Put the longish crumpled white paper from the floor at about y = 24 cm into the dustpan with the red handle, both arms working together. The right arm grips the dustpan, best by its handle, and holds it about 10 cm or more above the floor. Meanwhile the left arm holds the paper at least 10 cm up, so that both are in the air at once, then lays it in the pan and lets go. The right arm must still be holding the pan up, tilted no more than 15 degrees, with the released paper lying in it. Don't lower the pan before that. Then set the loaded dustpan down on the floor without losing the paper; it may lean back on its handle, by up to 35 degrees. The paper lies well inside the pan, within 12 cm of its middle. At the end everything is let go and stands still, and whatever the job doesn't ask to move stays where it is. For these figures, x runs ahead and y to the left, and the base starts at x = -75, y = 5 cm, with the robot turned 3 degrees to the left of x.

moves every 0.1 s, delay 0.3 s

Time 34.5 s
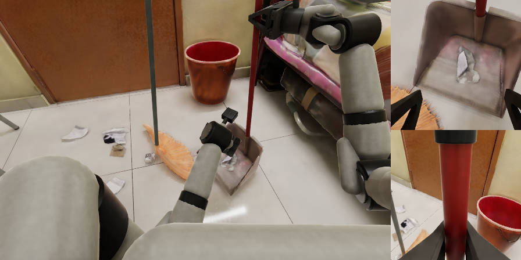C546 R540541406432513572572494569018e583577296 L527639373536579549579501439089e485603272

R499508500
R500506500
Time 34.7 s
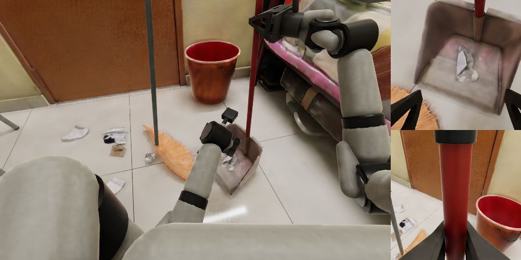C546 R540544406432513572572494569018e583579295 L527639373536579549579501439089e485603272

R500506500
R499507500
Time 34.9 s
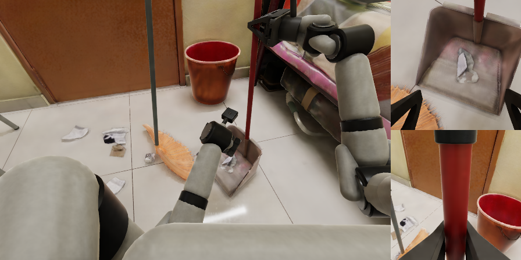C546 R540546406432513572572494569018e583580294 L527639373536579549579501439089e485603272

R499506500
R500504500
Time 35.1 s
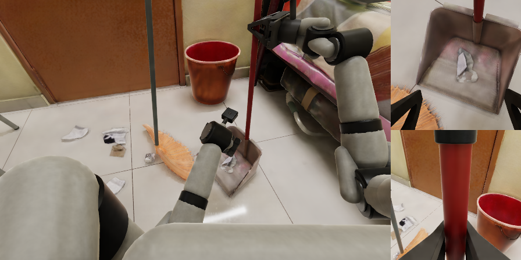C546 R540547406432513572572494569018e583580294 L527639373536579549579501439089e485603272

R500502501
hold
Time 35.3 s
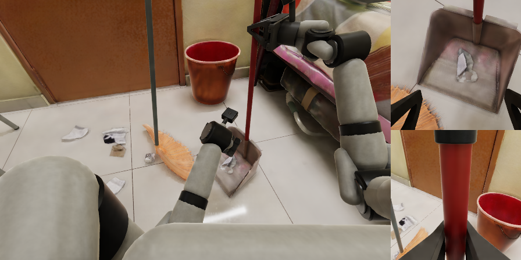C546 R540548406432513572572494569018e583581294 L527639373536579549579501439089e485603272

hold
R500502500
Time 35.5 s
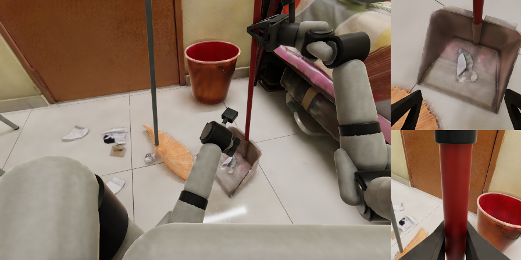C546 R540548406432512572572493569018e583581293 L527639373536579549579501439089e485603272

R500502500
R500502500
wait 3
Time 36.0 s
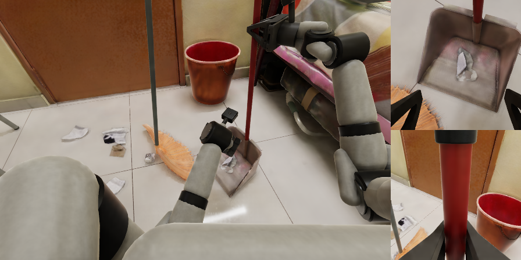C546 R540548406432512572572493569018e583581293 L527639373536579549579501439089e485603272

hold
R500501500500500500533
